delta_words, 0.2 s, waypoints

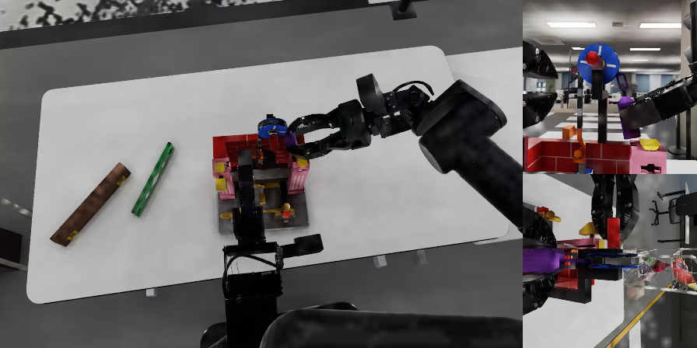R 66 702 342, -90 43 -7, -8 -1 100, 26. L -31 666 289, -8 -1 100, 0 100 1, 16. Camera 925, 0 93 36, 100 0 0

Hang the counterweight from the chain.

R left 9 down 5 near 1 tipnear 1 tipleft 8 close 26 L down 1 near 1 tipaway 0 close 1
